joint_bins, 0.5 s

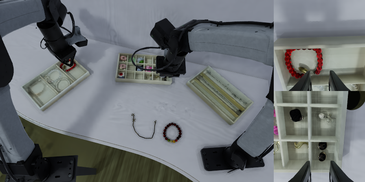R joints 32 108 73 -49 5 38, 317 -126 50, 15 -1 -99, -10 -100 0, 24. L joints -7 121 94 -64 0 39, 395 264 51, -2 0 -100, -72 -70 2, 23. Camera -22 31 593, 45 -6 -89, -6 -100 3

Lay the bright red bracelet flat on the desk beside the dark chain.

128 128 128 128 128 128 64 128 128 128 128 128 128 63
